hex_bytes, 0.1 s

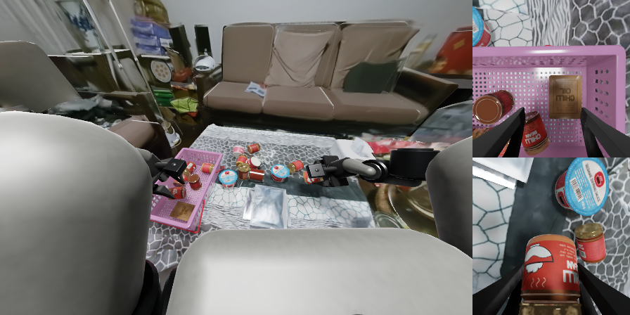R 291 413 312, -30 87 39, -10 -44 89, 48. L -202 373 237, 41 91 -11, -25 0 -97, 55. Base. Camera 516, -1 70 71, 100 2 0

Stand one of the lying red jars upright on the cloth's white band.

83D6FF7F687E76A6E7F3D800800800800800800620800800800
